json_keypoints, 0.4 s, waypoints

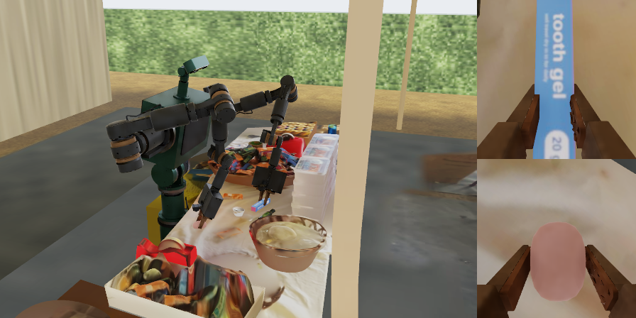R 149 -149 18, -35 -24 -91, -58 81 1, 37. L 329 123 18, -12 -48 -87, -97 26 -1, 17. Camera 865 -1682 906, -32 88 -34, 94 34 0
{"right": {"points": [191.2, -119.9, 126.3, 165.7, -171.9, 17.4, 132.5, -125.3, 17.9]}, "left": {"points": [344.0, 181.3, 122.3, 310.9, 128.0, 18.4, 347.1, 118.4, 18.5]}}

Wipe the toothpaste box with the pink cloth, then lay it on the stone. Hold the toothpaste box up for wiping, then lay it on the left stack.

{"right": {"points": [192.3, -119.6, 132.7, 161.2, -163.6, 23.9, 139.3, -133.0, 24.2]}, "left": {"points": [343.9, 181.2, 129.2, 317.7, 126.1, 25.2, 340.2, 120.1, 25.3]}}
